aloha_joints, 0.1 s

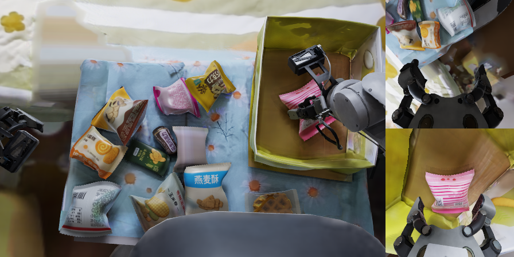R joints -7 -41 -19 -90 -3 14 45, 438 -222 62, 20 16 -97, 51 -86 -3, 120. L joints -49 -31 87 -96 93 -36 45, 269 376 173, -24 -41 -88, -87 50 1, 120. Camera 198 33 1054, 16 1 -99, 7 -100 0
[-0.848, -0.535, 1.510, -1.671, 1.616, -0.623, 0.790, 0.99, -0.121, -0.720, -0.323, -1.564, -0.050, 0.247, 0.783, 1.00]

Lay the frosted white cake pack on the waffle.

[-0.848, -0.535, 1.510, -1.671, 1.616, -0.623, 0.790, 1.00, -0.019, -0.655, -0.280, -1.667, 0.000, 0.286, 0.894, 1.00]
